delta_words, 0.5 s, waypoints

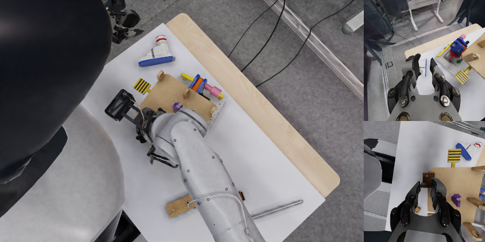R -101 898 241, -42 84 34, 58 -4 81, 25. L -121 864 501, 85 47 23, 26 0 -96, 22. Camera 1115, 0 96 26, 100 0 0

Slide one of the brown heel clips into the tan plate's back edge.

R right 8 up 1 away 11 tipaway 0 close 25 L tipaway 0 open 1
